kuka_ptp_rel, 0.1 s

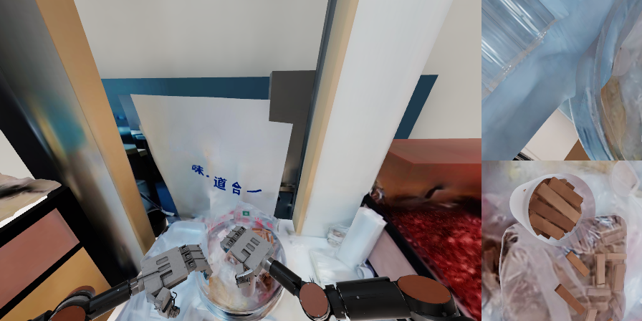R joints 149 -91 -17 74 -42 -42 -79, 479 3 196, 10 -13 -99, -97 -22 -7, 111, tips -101 -43 147, -144 -174 141, -116 -192 138, -86 -207 137. L joints -98 -49 -48 113 -71 -10 -137, 400 198 188, 3 8 -100, 93 -38 0, 100, tips -103 48 144, -133 168 143, -102 181 142, -73 195 139. Torso joints 470. Base. Camera 116 -1 834, 90 1 -44, 0 -100 -1

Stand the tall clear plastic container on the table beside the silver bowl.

R: PTP_REL {A1 -0.03, A2 0.68, A3 0.05, A4 0.74, A5 -0.26, A6 -0.01, A7 -0.04}
R: GRIP(111.0)
L: GRIP(99.9)
